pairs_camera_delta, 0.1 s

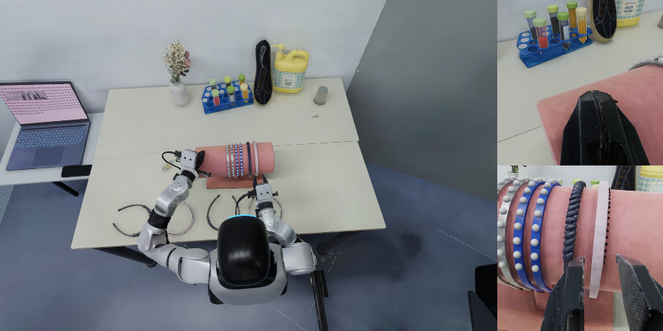R 36 42 968, -19 -84 51, 98 -19 4, 19. L -165 -43 974, 33 -70 63, 94 29 -17, 0. Camera 1057, -2 -45 -89

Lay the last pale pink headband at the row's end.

R: position x=-3 y=-9 z=-1 rotation rx=-1.4 ry=+1.7 rz=+6.2 grip=-1 | L: position x=+0 y=+8 z=+11 rotation rx=-2.2 ry=-0.5 rz=+0.3
